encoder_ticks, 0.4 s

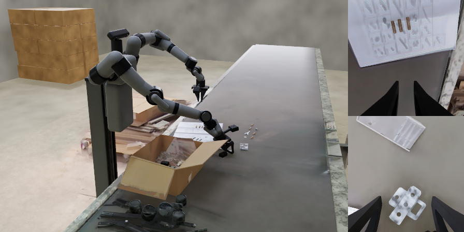R joints -34 -21 -12 -35 -17 35 -22, 611 61 16, 43 38 -82, 65 -76 0, 61. L joints -70 84 -82 -103 2 10 -60, 350 392 176, 0 0 -100, -100 -2 0, 18. Camera 903 -1660 839, -32 89 -34, 94 34 0
1666,1814,1908,1647,1851,2444,1794,61,1246,3002,1118,876,2066,2157,1362,18

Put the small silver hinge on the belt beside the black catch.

1669,1808,1914,1645,1840,2447,1796,62,1246,3002,1118,876,2066,2157,1362,19
